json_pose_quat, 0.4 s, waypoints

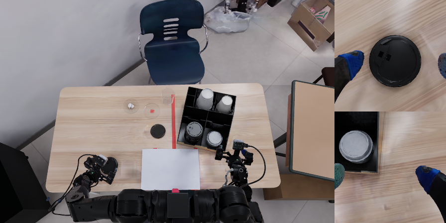R 262 -267 135, 69 -11 -72, -16 -99 0, 94. L 209 342 53, 56 -35 -75, -53 -85 0, 93. Camera -20 46 1293, 38 0 -92, -1 -100 0
{"right": {"position": [0.262, -0.267, 0.135], "rotation": [0.030, 0.923, -0.073, 0.376], "gripper": 0.094}, "left": {"position": [0.209, 0.342, 0.053], "rotation": [0.097, 0.900, -0.258, 0.339], "gripper": 0.093}}

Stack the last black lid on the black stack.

{"right": {"rotation": [0.030, 0.924, -0.073, 0.375]}, "left": {"position": [0.209, 0.346, 0.022], "rotation": [0.093, 0.901, -0.251, 0.342], "gripper": 0.094}}
